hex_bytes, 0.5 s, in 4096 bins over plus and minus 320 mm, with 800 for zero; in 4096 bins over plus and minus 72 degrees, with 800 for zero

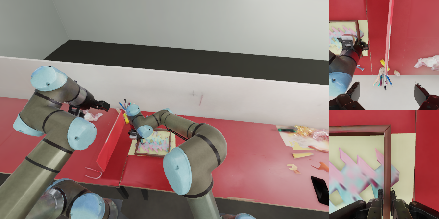R -149 915 540, 0 100 0, -99 0 13, 13. L -300 530 478, 6 89 45, -99 0 13, 88. Camera 943, 3 74 67, 100 -3 0

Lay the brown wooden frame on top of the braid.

8008007FA80280180AADC800800800800800800000
